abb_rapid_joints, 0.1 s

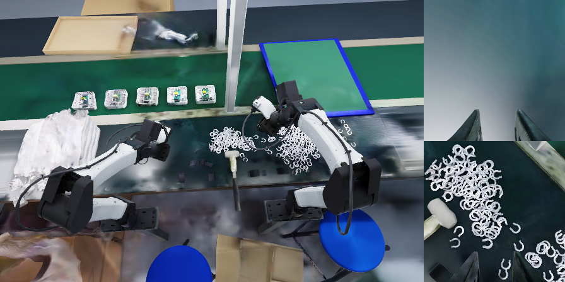R joints 11 76 61 -52 -18 -33, 286 -203 171, 32 36 -87, 74 -67 -1, 28. L joints -26 75 37 -25 -1 -2, 261 186 65, 41 -17 -90, -41 -91 -1, 27. Camera -162 0 928, 46 -2 -89, -6 -100 -1
T_ROB_R: MoveAbsJ [10.5,75.8,61.4,-52.0,-17.5,-33.3], vmax, fine, tool0;
T_ROB_R: g_MoveTo 27.8;
T_ROB_L: MoveAbsJ [-26.2,75.3,36.6,-25.0,-1.3,-1.6], vmax, fine, tool0;
T_ROB_L: g_MoveTo 27.4;

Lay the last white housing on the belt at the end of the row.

T_ROB_R: g_MoveTo 28.0;
T_ROB_L: MoveAbsJ [-25.8,73.1,36.2,-26.3,-0.5,-0.8], vmax, fine, tool0;
T_ROB_L: g_MoveTo 27.9;
